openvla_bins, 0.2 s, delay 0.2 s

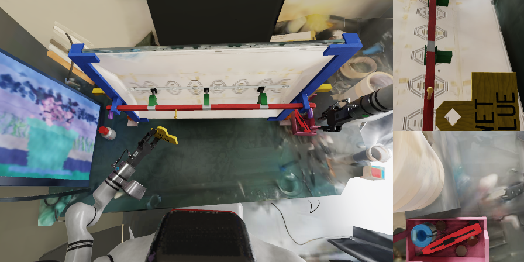R 468 -29 603, 4 22 97, -10 97 -21, 29. L -163 20 634, 53 -74 42, 0 50 87, 53. Camera 750, -6 -35 -94

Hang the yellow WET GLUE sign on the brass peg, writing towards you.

128 128 128 128 128 128 109 135 125 126 134 130 127 48
